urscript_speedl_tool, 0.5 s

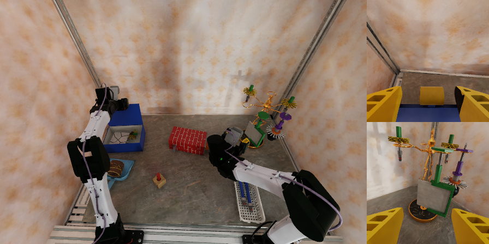R 252 579 452, 71 5 70, 70 -10 -71, 57. L -380 581 716, -5 48 87, 100 0 6, 62. Camera 823, -1 72 69, 100 1 0

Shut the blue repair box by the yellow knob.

speedl(in_tool([0.000, 0.000, 0.000, 0.00, 0.00, 0.00]), a=5) # right
rq_move(97) # right
speedl(in_tool([0.001, 0.002, -0.001, 0.00, -0.02, 0.00]), a=5) # left
rq_move(204) # left
